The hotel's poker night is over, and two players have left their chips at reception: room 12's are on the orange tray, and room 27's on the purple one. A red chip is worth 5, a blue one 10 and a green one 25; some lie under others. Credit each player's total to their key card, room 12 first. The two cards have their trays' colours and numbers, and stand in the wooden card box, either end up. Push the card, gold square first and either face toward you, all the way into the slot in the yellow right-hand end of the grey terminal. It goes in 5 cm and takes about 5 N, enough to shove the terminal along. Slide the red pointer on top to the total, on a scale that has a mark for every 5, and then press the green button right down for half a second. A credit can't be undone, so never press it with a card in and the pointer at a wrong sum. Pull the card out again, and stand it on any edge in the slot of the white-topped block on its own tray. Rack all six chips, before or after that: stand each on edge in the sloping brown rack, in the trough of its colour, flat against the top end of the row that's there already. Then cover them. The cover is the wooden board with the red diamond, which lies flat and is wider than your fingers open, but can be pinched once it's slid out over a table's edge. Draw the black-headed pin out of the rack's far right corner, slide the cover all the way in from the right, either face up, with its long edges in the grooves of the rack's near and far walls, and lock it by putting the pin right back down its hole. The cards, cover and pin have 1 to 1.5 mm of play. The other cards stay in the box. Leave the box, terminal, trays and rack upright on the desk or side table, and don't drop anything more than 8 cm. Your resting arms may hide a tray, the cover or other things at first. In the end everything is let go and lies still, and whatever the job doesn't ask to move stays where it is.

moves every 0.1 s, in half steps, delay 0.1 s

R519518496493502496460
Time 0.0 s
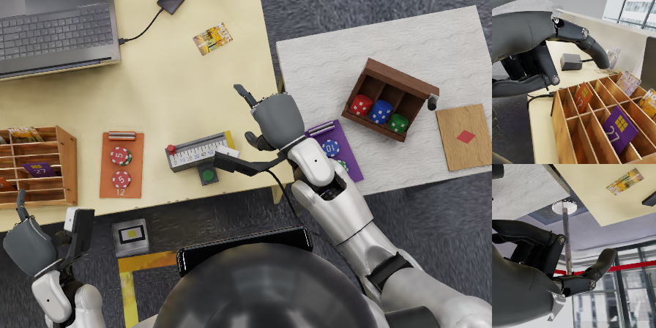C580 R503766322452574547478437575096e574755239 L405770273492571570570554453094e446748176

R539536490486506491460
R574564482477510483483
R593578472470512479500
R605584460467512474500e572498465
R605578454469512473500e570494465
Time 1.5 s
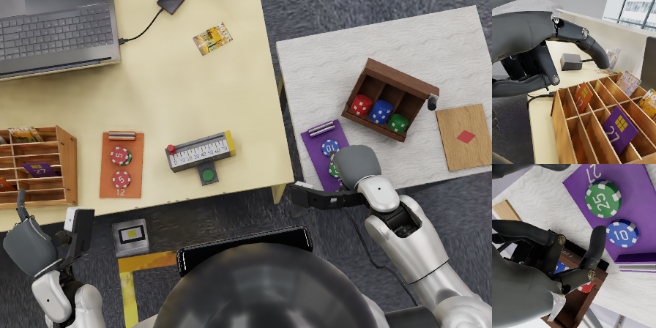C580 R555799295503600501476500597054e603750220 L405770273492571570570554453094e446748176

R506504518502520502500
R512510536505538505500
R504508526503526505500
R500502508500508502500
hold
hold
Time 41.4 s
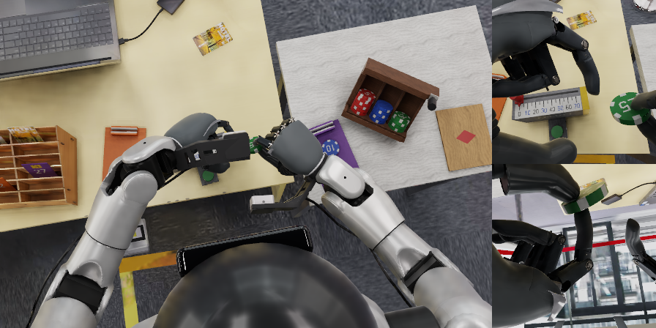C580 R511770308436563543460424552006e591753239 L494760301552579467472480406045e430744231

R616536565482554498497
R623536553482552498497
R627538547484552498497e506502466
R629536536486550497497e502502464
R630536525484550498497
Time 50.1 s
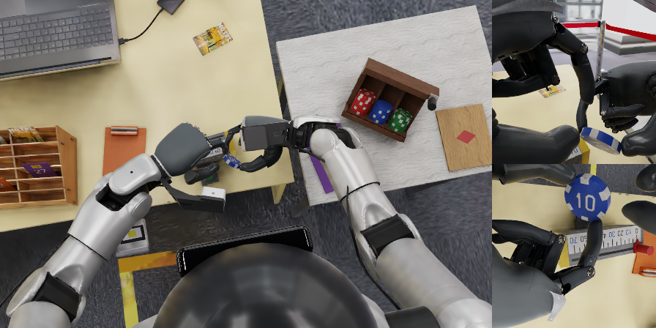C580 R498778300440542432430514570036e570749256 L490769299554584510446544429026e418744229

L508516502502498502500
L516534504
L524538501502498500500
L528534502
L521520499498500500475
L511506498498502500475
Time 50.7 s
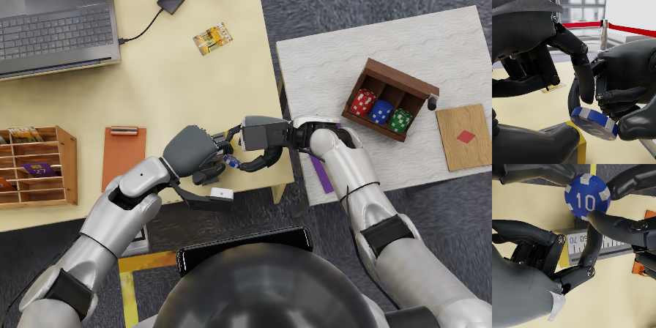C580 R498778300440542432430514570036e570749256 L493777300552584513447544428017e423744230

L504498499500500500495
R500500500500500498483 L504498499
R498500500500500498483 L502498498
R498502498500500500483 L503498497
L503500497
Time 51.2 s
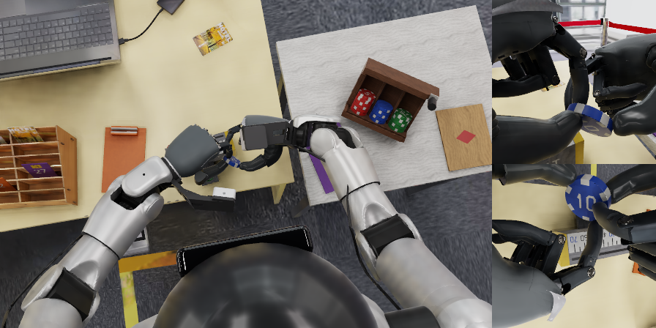C580 R498778300440543432430514570035e570749256 L493777300552584513447544428006e424744230

L503500497
L502498498
hold
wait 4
R500500500502500500518
R500500500502500500518
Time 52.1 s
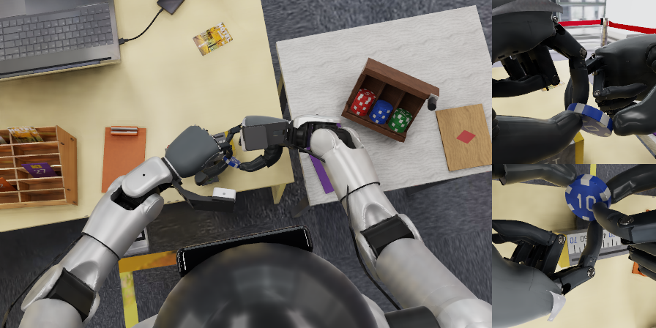C580 R498778300440542432430514570035e570749256 L493777300552584513447544428006e424744230

R500500500500498500513
hold
hold
hold
hold
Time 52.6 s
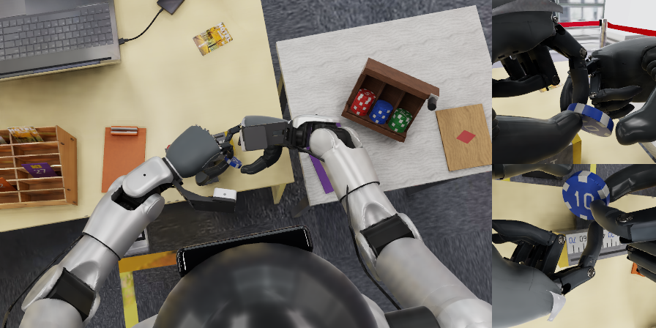C580 R498778300440542432430514570045e570749257 L494776300553584513446544428006e424744230

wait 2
R508496508
R516490518
R511472541520498494479 L494500507487494493498
R503458558541496491479 L489496512473488486498
R482440562564492490489 L483488512454482475498
R469434555576488491500 L481482512442480466498
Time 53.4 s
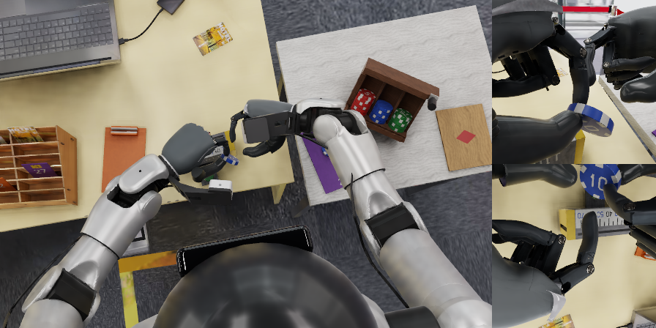C580 R500773308445558440428504570027e571746262 L491776301558581504455536419006e424744230

R460426542579482493500e513468550 L481478504439484460498
R461424536579480493500e517464553 L484472498440488456498
R462424524581478496500 L486460491444496450498
R460420513580474498500 L487448485446502447498
R460422497578472499500 L480432479452508442498
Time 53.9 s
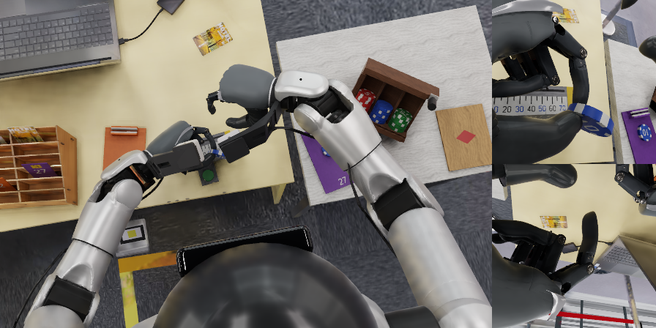C580 R490755318455588486418465545027e574739273 L486768301585545474471500404006e424746226

R462422487575468503500 L473420473458512439498
R465432472573464502500e521456544 L458410468470518436498
R470438462573462502500e524448549 L447402463478522434498
R478448452572458500500 L449420470489516450498
R480454442569456501500 L459444474497512467498
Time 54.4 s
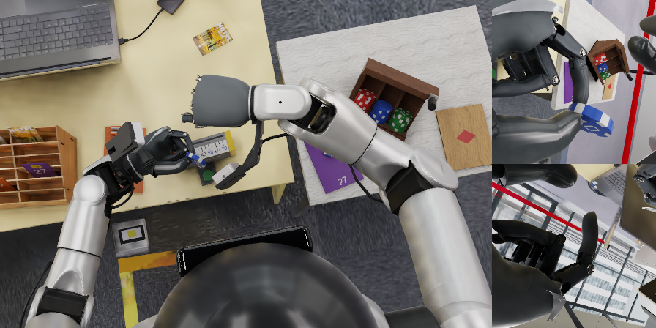C580 R482738312451581531413452488027e577729283 L476746294587483455453493412006e422747223

R487468431566452501500 L478474487500506484498
R495478425564448498500e519446535 L492494498
R508492422560446497500e525440536
R519500424561444495500
R522508437546454494500
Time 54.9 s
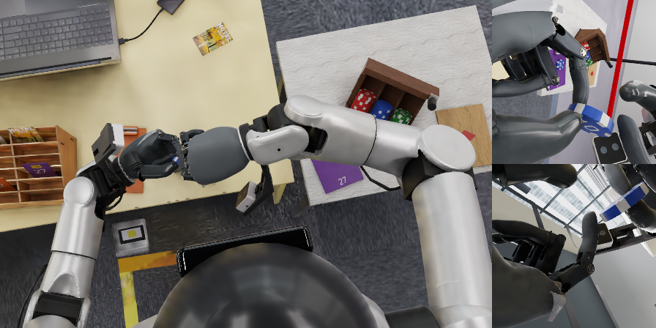C580 R480733294432558546433478429027e581719289 L473741292583473451449497414006e421747221

R521510452532466495500
R512506474515482497500e509468514
R504500491504494501500e505472513
R500496500
hold
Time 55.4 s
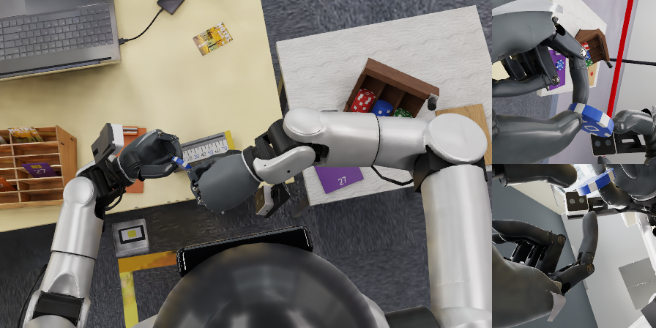C580 R484735286425551542448495415027e583713292 L472741292583473452449497414006e421747221

hold
hold
R486504507
R471512518498500502500
R466518521
R467520517e466490505
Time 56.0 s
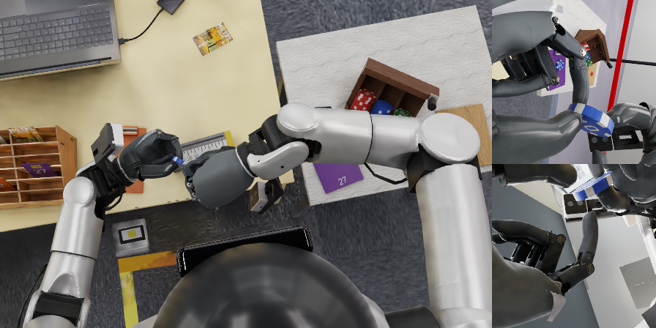C580 R480736288425551542448494415027e580713292 L472741292583473452449497414006e421747221

R482514508500500500475e480488506
R495504505500500500475
hold
hold
hold
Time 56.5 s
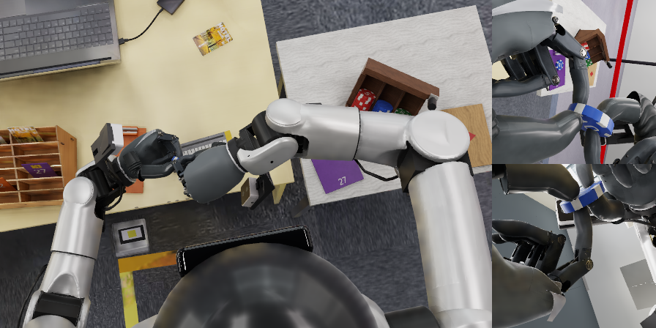C580 R477738290425551542448493415007e576712293 L472741292583473452449497414006e421747221

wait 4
L500500500500500500524
L500500500500500500524
L500500500500500500515
hold
hold
hold
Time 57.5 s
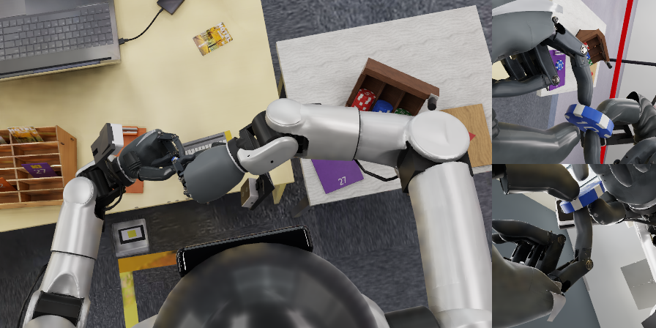C580 R477738290424551541448493415006e576712293 L472741292583473452449497414022e421747222

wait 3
L477508513
L453514528
R493488505490508510497 L464508525
R484476507479514520497 L487500511
R486466526461528534497
R488458542451538544497
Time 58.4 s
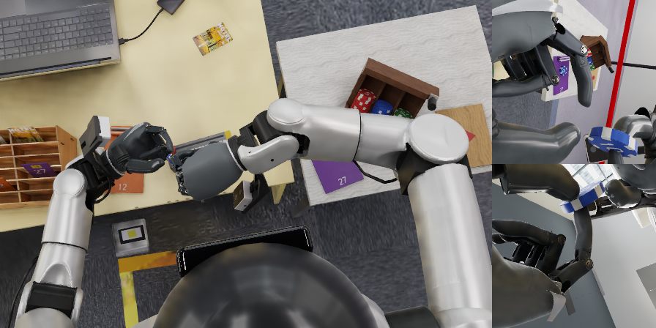C580 R475734291422547542444478420006e577715291 L466743295583473452450497414022e418745226

R507468561447544545497 Le485496501
R518476572447546543497 Le485496503
R540496587446550539497e528566451 L496498501
R553506592446552537497e528562449
R575528595449554536497
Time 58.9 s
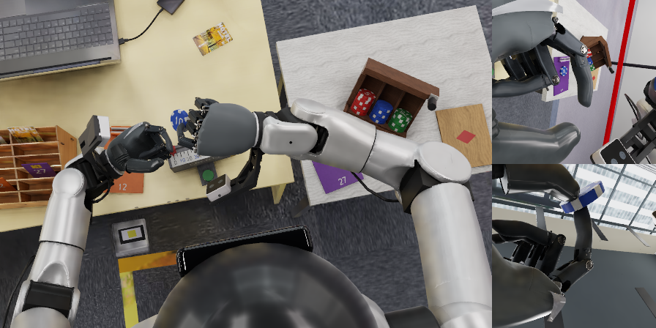C580 R478726309425538554440427468006e583729283 L466743296583473452449498414022e417745226

R589542596452556532497
R599560588453554526497
R603566577458550523497
R609574564461548518497
R613576554463548516497e524538438 Le489496504
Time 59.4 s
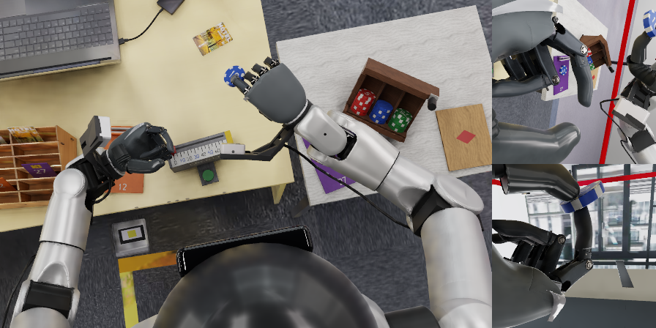C580 R501737331444546569461412526006e591739270 L467743295583473452449497414022e417745226

R616580541466546513497e521538433 Le487496503
R616586531467546511497 L495500503
R616588520469544509497
R618586513472542508497
R621584501474540506497e510526430
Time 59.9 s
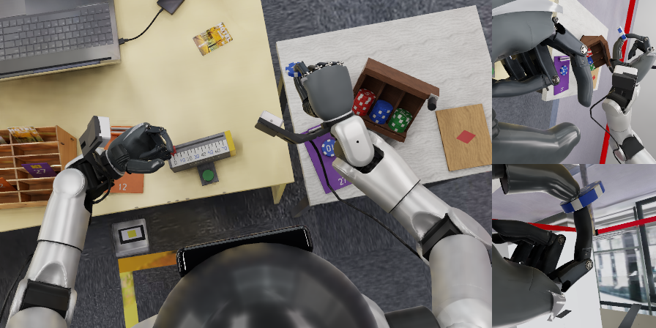C580 R530757340467561572489421561006e597746256 L466743295583473452449497414022e415744226

R622582495474540504497e502526427
R621588482472542506497
R620582476474540504497
R620578468477538501497
R621574462478538499497e495514433
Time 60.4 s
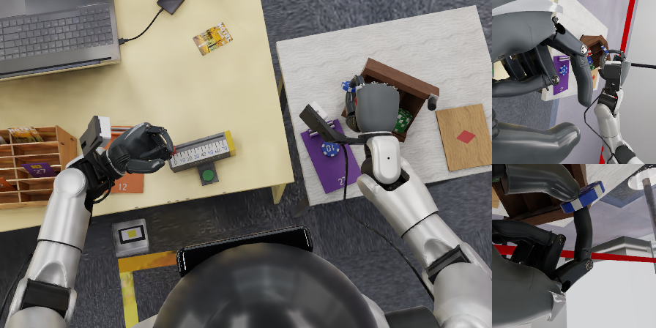C580 R560777337489575566517437575006e600750241 L466743295583473452449497414022e415744226

R596558465482530500497e481516438
R571546467485524503497
R535522483494512501497
R512510492e494502490
hold
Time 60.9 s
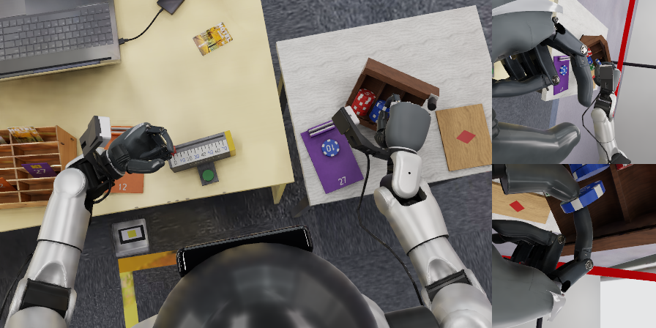C580 R578787331501582558533445577006e599752232 L466743295583473452449497414022e415744226

hold
hold
hold
R505514505500498502497
R508526510499498506497
R510530519
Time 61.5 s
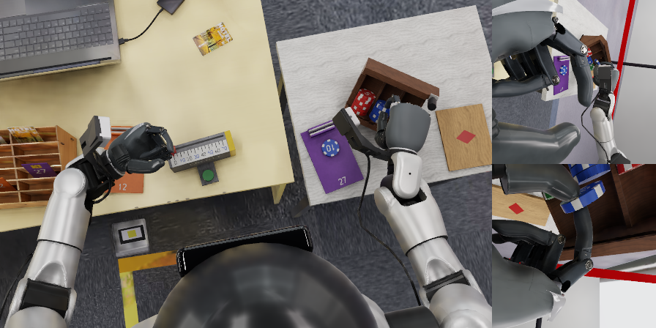C580 R579789331499582557533446578006e598752232 L466743295583473452449497414022e415744226

R508530520e461510520
R504514517502500500514e463510510
R502500511502502502514
R503496507500500500509
hold
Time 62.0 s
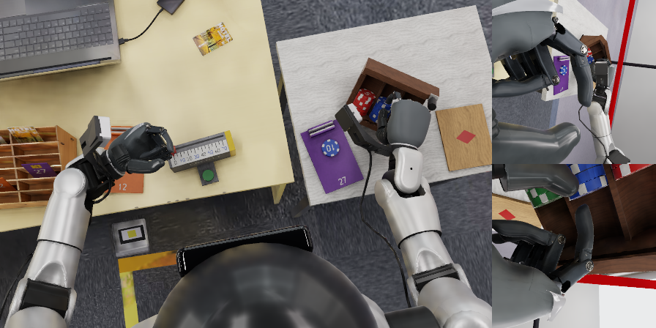C580 R580794334498582557533446578012e593753235 L466743295583473452449497414022e415744226

hold
hold
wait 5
R495490493
R493478486
R471480473492496500540
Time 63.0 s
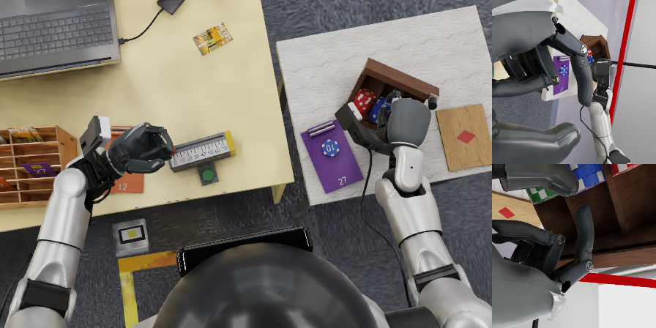C580 R580792334498582558533446577013e593753234 L466743295583473452449497414022e415744226

R451486464481490502540e492504461
R425508444467476501523e493502457
R412526429457470498506
R412540418450466493500
R418546418449462490500
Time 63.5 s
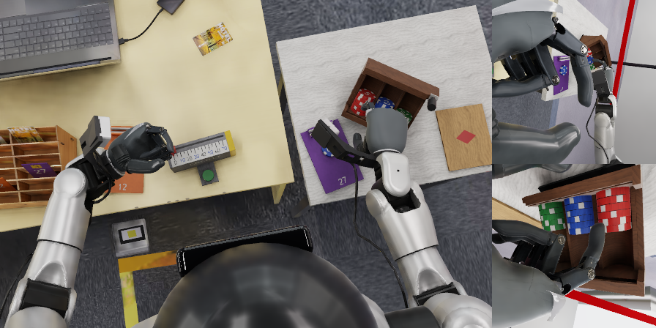C580 R564793322491594532517469594051e593754227 L466743295583473452449497414022e415744226

R440546447458470488500
R458542478468476487500e477506530
R480522498485488493500e477506519
R491504502
hold
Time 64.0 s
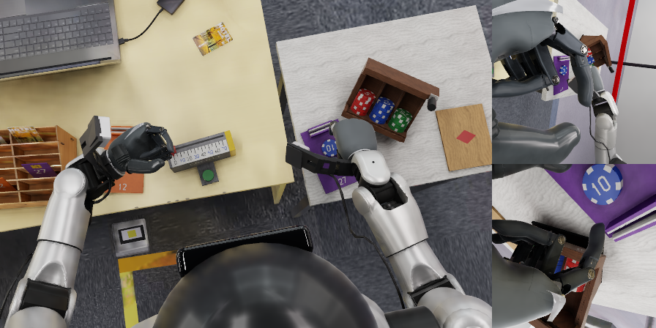C580 R553802312496600503496497600051e592754229 L466743295583473452449497414022e415744226

hold
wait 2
R498520500498506498500
R498538500497510495500
R496540499498506498496
R496532499
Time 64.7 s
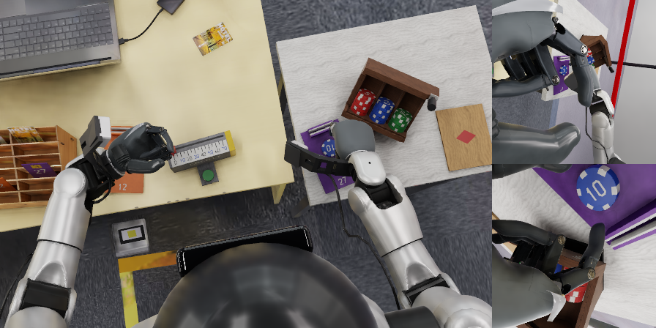C580 R553807312498600503500497600051e589755229 L466743295583473452449497414022e415744226

R498520500500500500494
R496512499498500500495e484502496
R496506499500500500468e484502496
R498506498500502500471
R500506498500500500482
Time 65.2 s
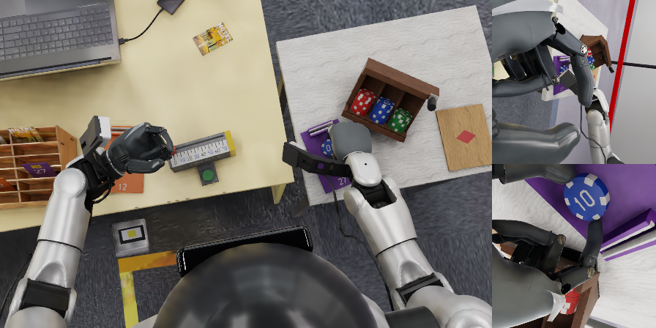C580 R552810313498600503501497600036e586755230 L466743295583473452449497414022e415744226

R501504496498500500482
R501504496498500500482
R501504494
R503504497
R503504497
R501504496
R501504496
R501492496 L518522504505496515500
R500478498 L536546506507492532500
R489454502499496506490 L551572510519488552500
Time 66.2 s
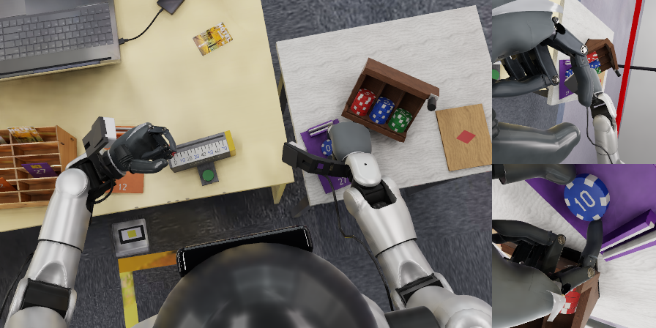C580 R552809312498600502501498600036e586755230 L469746296586481453452495413022e415744226

R477440501497492512490 L561594510530486566500
R431452488485474529490 L553584510542488567500
R390470477473458545490 L545568510552490561500
R375478472470456549490 L537550508559494555500
R375480465469460548490 L536536502565500550500
